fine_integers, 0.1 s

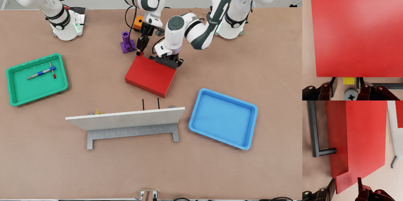R 207 -46 67, 66 -34 -67, 61 -28 74, 44. L 278 133 42, 0 0 -100, -42 -91 0, 44. Camera 850 35 1043, -33 -1 -94, 0 100 -1
20679,-4612,6707,20015,12671,5313,4446,27781,13320,4231,30652,-6671,-13,4420

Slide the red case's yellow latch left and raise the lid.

21088,-4117,5131,19981,12861,5664,4465,27799,13417,4428,30658,-6630,2,4396
